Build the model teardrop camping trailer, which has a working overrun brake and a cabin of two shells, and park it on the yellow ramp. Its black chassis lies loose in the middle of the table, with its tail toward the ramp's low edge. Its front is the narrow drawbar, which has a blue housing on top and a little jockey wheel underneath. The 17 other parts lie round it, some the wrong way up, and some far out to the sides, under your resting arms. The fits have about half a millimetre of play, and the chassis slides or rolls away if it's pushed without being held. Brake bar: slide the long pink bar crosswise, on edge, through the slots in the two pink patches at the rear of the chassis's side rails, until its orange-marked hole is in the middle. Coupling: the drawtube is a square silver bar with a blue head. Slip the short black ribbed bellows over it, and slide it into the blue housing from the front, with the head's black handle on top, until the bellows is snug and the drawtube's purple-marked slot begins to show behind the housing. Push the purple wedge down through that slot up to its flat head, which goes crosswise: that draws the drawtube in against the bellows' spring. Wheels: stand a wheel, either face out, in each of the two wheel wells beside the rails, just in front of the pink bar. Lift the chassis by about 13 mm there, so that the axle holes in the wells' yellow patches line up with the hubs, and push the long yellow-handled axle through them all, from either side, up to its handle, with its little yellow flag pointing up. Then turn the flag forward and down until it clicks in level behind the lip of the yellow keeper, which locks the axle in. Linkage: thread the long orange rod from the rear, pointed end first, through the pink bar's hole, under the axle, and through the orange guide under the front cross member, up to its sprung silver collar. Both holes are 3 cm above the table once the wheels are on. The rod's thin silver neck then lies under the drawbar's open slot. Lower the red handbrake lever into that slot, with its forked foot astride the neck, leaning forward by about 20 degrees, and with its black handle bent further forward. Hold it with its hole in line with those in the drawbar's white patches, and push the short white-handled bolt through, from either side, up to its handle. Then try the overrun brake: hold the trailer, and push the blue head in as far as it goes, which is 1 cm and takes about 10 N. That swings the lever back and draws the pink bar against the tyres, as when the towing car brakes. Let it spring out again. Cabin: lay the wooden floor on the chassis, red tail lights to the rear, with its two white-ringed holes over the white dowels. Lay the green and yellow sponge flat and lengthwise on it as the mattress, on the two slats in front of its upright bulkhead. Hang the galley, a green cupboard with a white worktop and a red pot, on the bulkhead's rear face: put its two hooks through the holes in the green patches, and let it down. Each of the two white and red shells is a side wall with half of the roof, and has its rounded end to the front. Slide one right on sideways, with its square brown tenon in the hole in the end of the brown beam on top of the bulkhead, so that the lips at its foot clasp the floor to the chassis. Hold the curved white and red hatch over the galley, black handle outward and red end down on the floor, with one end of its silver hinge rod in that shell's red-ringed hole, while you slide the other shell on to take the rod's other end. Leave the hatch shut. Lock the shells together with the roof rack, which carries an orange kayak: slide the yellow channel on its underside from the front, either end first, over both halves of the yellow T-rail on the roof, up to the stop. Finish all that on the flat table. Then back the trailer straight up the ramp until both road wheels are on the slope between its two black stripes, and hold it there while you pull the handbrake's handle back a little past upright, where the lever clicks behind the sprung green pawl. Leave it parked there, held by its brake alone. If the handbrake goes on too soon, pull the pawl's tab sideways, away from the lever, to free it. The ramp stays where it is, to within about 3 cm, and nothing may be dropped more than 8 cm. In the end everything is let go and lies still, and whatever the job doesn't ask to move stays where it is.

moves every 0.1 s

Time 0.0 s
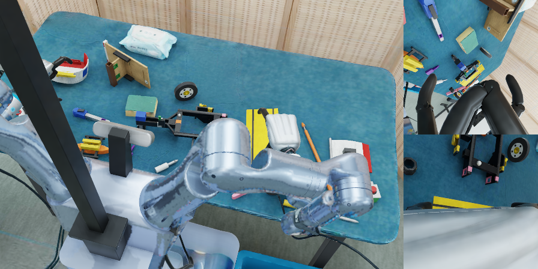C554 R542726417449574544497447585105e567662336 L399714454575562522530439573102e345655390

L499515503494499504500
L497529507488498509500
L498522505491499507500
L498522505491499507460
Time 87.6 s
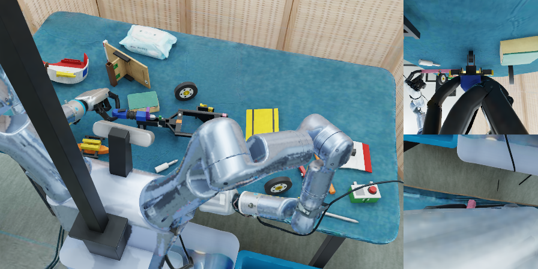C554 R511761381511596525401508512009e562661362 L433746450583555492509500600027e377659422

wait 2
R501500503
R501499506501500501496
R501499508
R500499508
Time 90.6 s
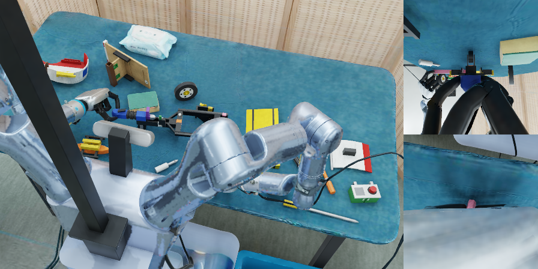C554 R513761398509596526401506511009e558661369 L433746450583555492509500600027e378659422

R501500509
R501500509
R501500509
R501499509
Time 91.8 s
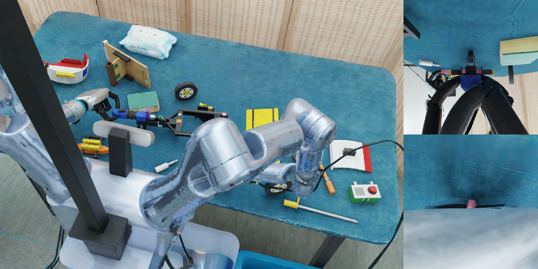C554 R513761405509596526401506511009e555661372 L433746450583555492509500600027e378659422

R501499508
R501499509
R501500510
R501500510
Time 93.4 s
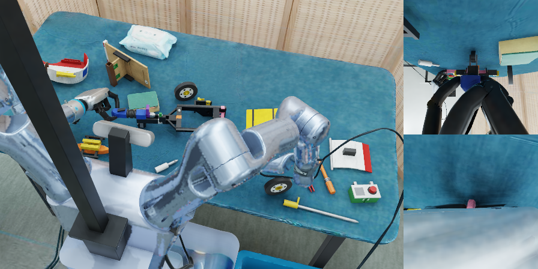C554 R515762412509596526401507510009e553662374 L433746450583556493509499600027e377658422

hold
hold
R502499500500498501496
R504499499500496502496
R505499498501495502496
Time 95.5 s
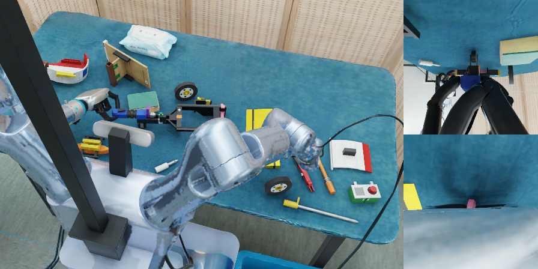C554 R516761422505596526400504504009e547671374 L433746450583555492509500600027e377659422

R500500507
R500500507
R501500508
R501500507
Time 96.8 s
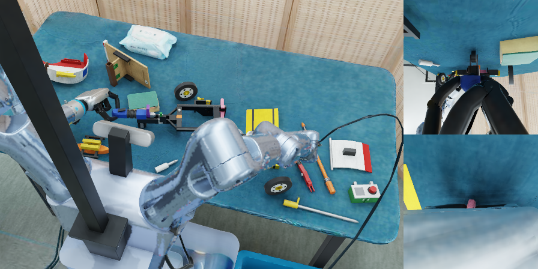C554 R516761428506596526400505504009e542678371 L433746450583555492509500600027e377659422

R501499503499500499496
R501499502
R501500502
hold
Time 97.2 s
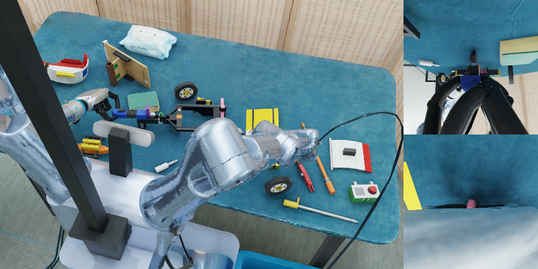C554 R516761428506596526400505504009e542678372 L433746450583555492509500600027e377659422

hold
R501500500500499499519
R501500500500499500519
R500500500500500500512
hold
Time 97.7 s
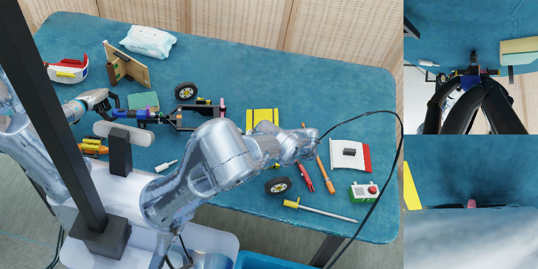C554 R516761428507596526400506504016e542678372 L433746450583555492509500600027e377659422

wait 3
R500496499
R500492498
R499487498
R499484499e520450524
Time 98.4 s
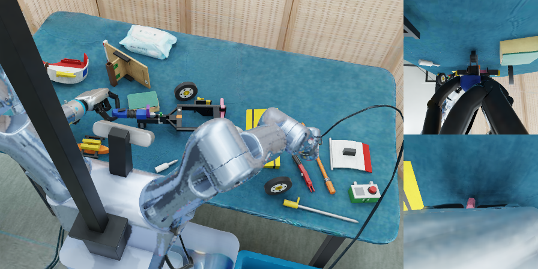C554 R516758427506596526400506503016e546670376 L433746450583555492509500600027e377659422

R499479498e515456517
R500478497
R495477509497506502500
R490475520495512504500
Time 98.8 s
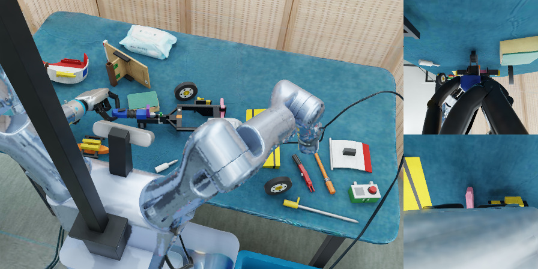C554 R514749429506597522400504509016e550655382 L433746450583555492509500600027e377659422

R486476528495516506516
R486480528494517506516
R486483529493517506510
R486484529493517507500
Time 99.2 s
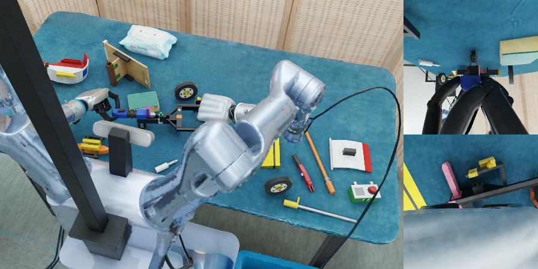C554 R509742440501599512405497532030e548647385 L433746450583555492509500600027e377659422

R485487528494517506500
R485489528493517506500
R485490528493517507500
R486490529494517506500
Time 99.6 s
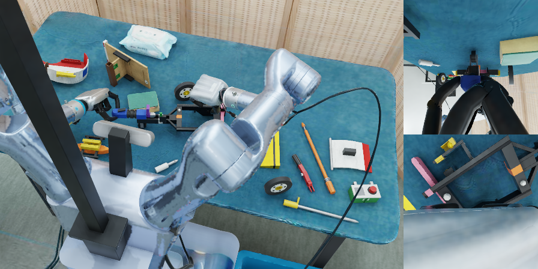C554 R503737451494600503417493555030e546643388 L433746450583555492509500600027e377659422

R485492527493517506500
R484493527493517507500
R484496527493517507500
R483497526493516507500
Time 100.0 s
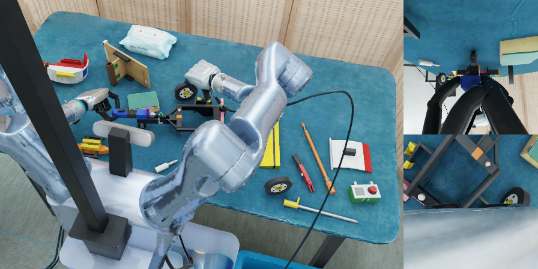C554 R497735462484599496433492574030e541642391 L433746450583555492509500600027e377659422

R483498527492516507500
R484499528493517507500
R485501525493516506500
R486503520494514506500
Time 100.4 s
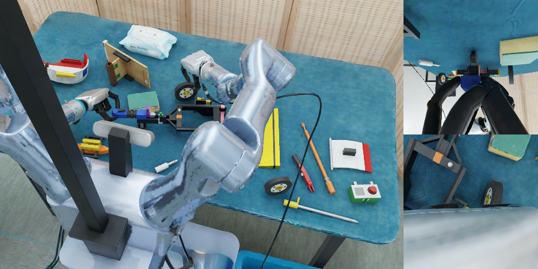C554 R491735473474596492453495588030e534643395 L433746450583555492509500600027e377659422

R489503517495510504500
R491504513496508503500
R493504510497506502500
R494505507498505502500
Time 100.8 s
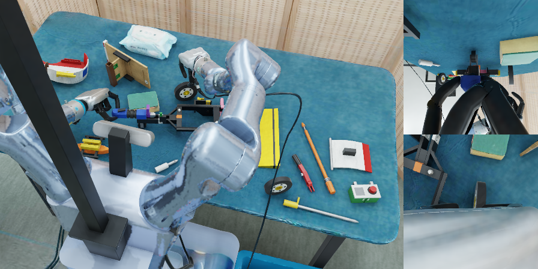C554 R488736478469595490463498593030e527645397 L433746450583555492509500600027e377659422

R496505506498504502500
R496504506498504501500
R496503506498503501500
R495503505499503502500
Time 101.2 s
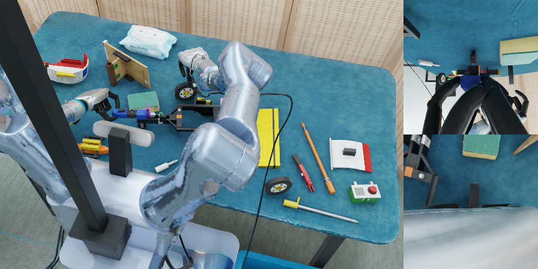C554 R487738481466594490468499595030e524647398 L433746450583555492509500600027e377659422

R496503505499503501500
R497502503
hold
hold
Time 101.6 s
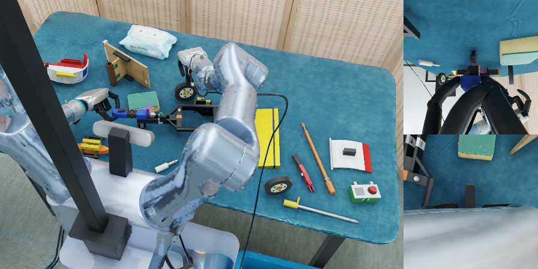C554 R486738482465593490470499595030e522649398 L433746450583555492509500600027e377659422

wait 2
R497508498
R493516497500501499500
R493517497
R494512499
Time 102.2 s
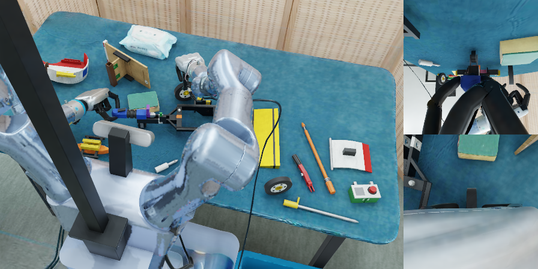C554 R484744481466594490471500596030e519652397 L433746450583555492509500600027e377659422

R497508500
R497509498
R498507499500500500488
R499505499500500500488
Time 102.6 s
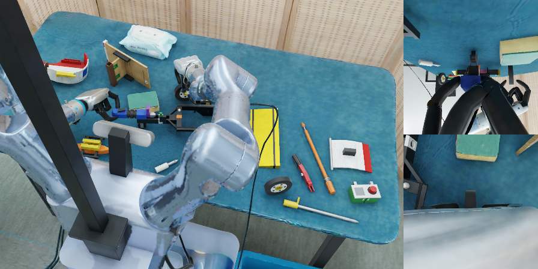C554 R483746481467594490471500596027e517656397 L433746450583555492509500600027e377659422

R499503499500500500495
R499503500
R500502500500500500479
R500501500500500500479
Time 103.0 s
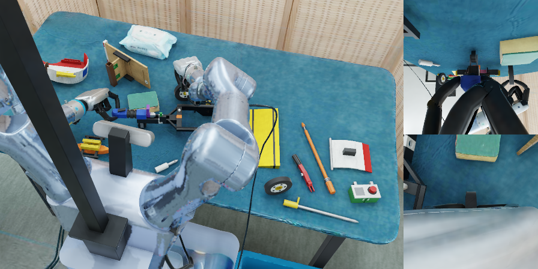C554 R482747481467594490471500596013e517657396 L433746450583555492509500600027e377659422

R500501500500501500491
R501501499500501500491
R500501499500500500491
R500495499
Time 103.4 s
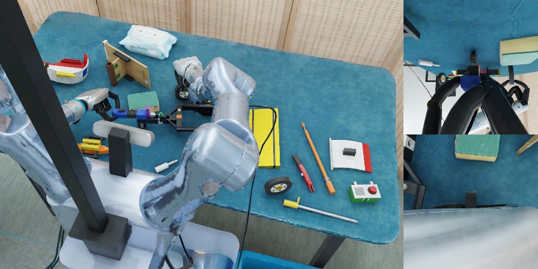C554 R483747480467594490471500596013e517655397 L433746450583555492509500600027e377659422

R500489499
R500475501
R500466503
R501476504
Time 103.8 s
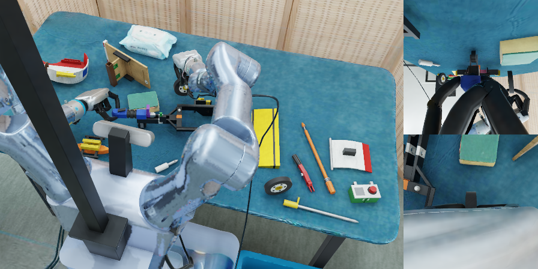C554 R482739480467594490471500596013e518647399 L433746450583555492509500600027e377659422

R501491502
hold
hold
R501498502
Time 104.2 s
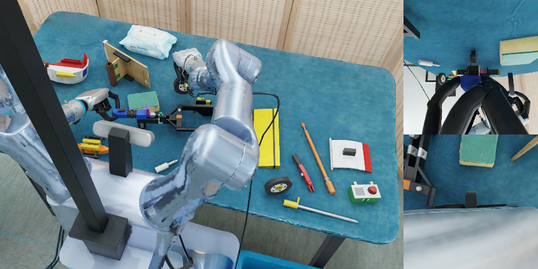C554 R482738480467594490471500596013e518645399 L433746450583555492509500600027e377659422

R501498502
hold
hold
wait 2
R508488495499503505491
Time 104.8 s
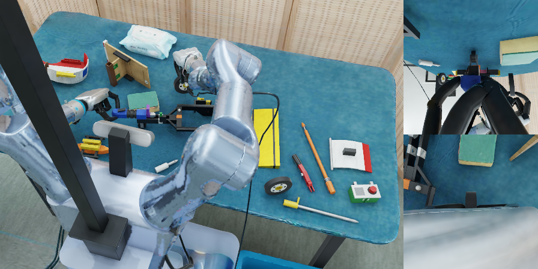C554 R483737481467594490471500596013e518645399 L433746450583555492509500600027e377659422

R516476491499506509491
R521473492499507509491
R524480488499508512491 L500500500500500500518
R528486484498510515491 L500500500500500500518
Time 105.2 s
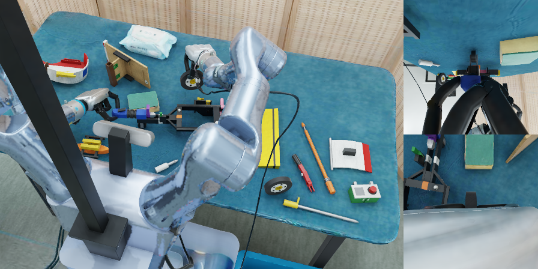C554 R491728476450587493482498598013e531637396 L433746450583555492509500600029e377658422

R522493489499507509491 L500500500500500500516
R517500491499505508491 L496497501500500500505
R515504490499506510491 L493495501
R520507489498506509491 L492495501
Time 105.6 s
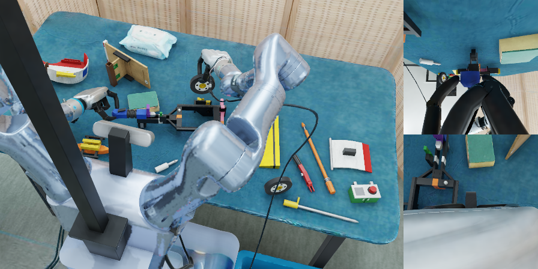C554 R499728472439579496491498600013e541639391 L432745450583555492510500600034e376657422

R511503493499504506491 L494497500
R508506495500503504491 L494495501
R505507496500502504491 L492494501
R505509496499502503491 L492494501
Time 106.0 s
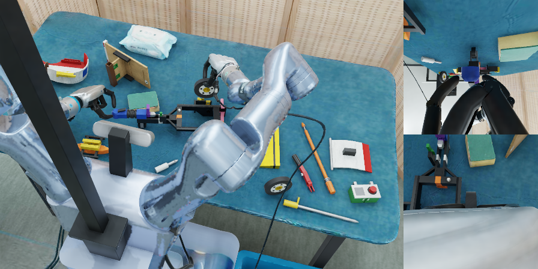C554 R502730470434575498495498600013e545642389 L430743450583555492510500600034e375655422

R504507497 L493495501
R503506497500501503491 L495495501
R504505498500502503491 L495496501
R505506498 L494496500
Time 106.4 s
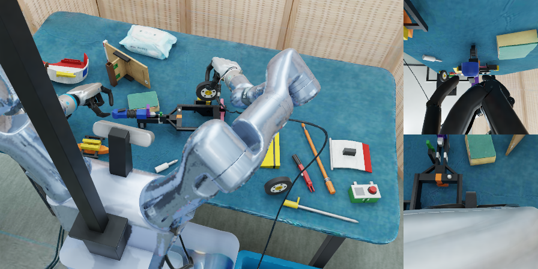C554 R504732469432573499497498600013e547645387 L428741450583555492510500600034e374652422

R503505498499501502491 L494496500
R502504498 L496498500
R501502499 L498499501
hold
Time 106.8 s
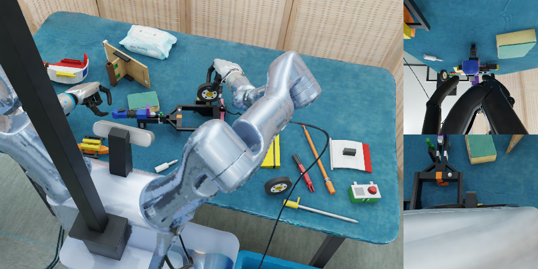C554 R505733469431573499498499600013e547646386 L427740450583555492510500600034e373651422

hold
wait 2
R500503499
R499506499500500502491
R499508500
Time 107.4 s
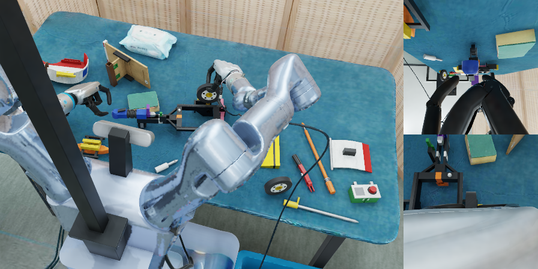C554 R505735469430571500498499600013e547648386 L427740450583555492510500600034e373651422

R500508500500499501491
R500507500
R501507499500499501491
R500507499
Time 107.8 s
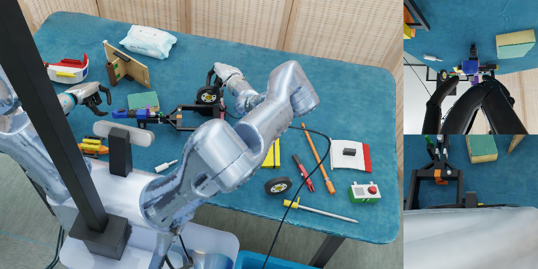C554 R505737469429570499497499600013e547652385 L427740450583555492510500600034e373651422

R500507500
R499507500
R500507500
R500508499
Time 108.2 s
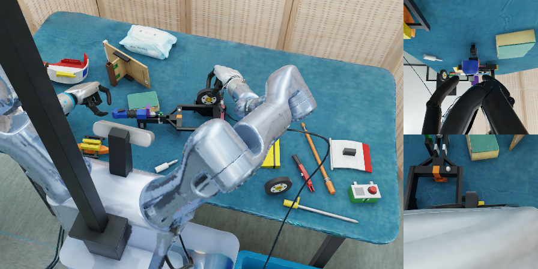C554 R505740469429570499497499600013e546654385 L427740450583555492510500600034e373651422

R500507500
R499506500
R500506500
R500507499
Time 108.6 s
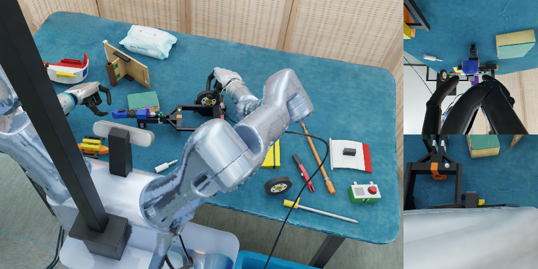C554 R505742469429570499497499600013e545657384 L427740450583555492510500600034e373651422

R500507499
R500507499
R500508500
R500508500
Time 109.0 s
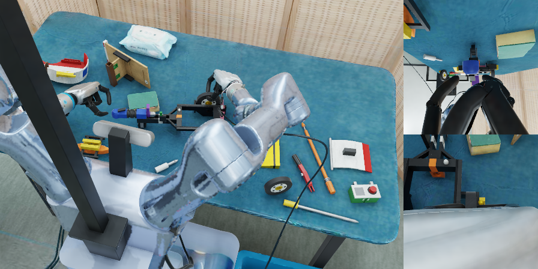C554 R505745469429570499497499600013e544659384 L427740450583555492510500600034e373651422

R500507499
R500504499
R500502499
hold
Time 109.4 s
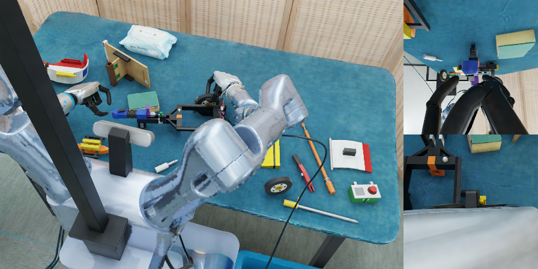C554 R505746469429570499497499600013e544660384 L427740450583555492510500600034e373651422

hold
R500500499500500500519
R500500500500500500519
R500500500500500500514
hold
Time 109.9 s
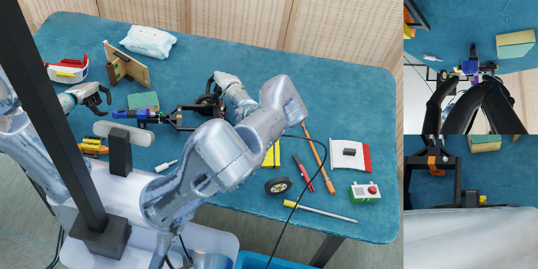C554 R505746469429570499497499600021e544660384 L427740450583555492510500600034e373651422

R504495500
R508491500
R514483501
R516478500
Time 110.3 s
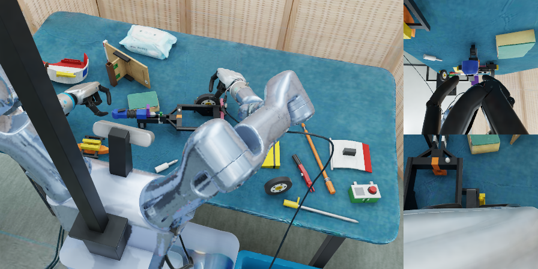C554 R508741469429570499497499600021e547656383 L427740450583555492510500600034e373651422

R518478489
R518482477500499499500
R514488479
R515490479500499499512
